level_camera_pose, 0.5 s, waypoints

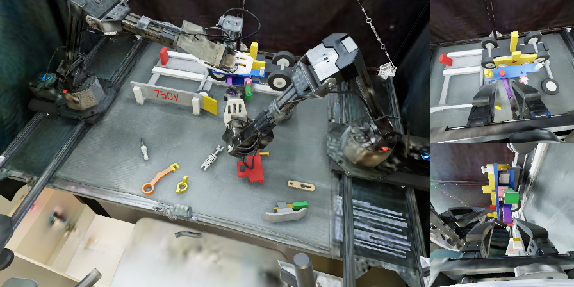R 44 599 639, -2 -1 100, 3 100 1, 43. L 35 537 689, 15 67 73, 97 6 -25, 24. Camera 708, -1 81 59, 100 1 0
R511650410498499600503600501043 L509634422515567573597506475024

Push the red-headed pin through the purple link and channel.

R511649405499498600502600502044
